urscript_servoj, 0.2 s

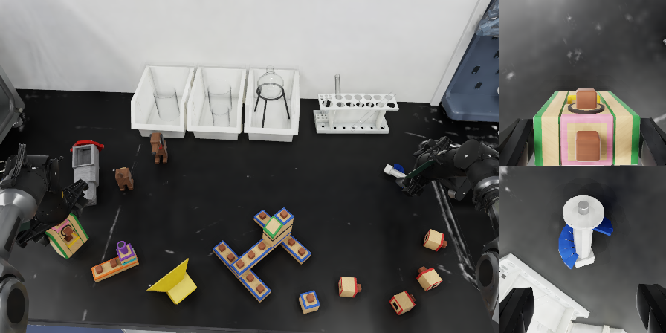R joints -10 135 -115 22 47 103, 586 -340 90, 57 18 -80, -72 58 -38, 65. L joints 14 109 -84 14 63 -53, 375 442 107, 11 24 -96, 89 -46 -1, 63. Camera -1 24 766, 65 3 -76, 5 -100 0
servoj([-0.1762, 2.3644, -2.0142, 0.3925, 0.8162, 1.8023]) # right
rq_move(87) # right
servoj([0.2486, 1.8972, -1.4665, 0.2423, 1.1043, -0.9316]) # left
rq_move(91) # left

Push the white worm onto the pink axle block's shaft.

servoj([-0.1955, 2.3929, -2.0449, 0.4156, 0.8084, 1.8843]) # right
rq_move(90) # right
rq_move(198) # left
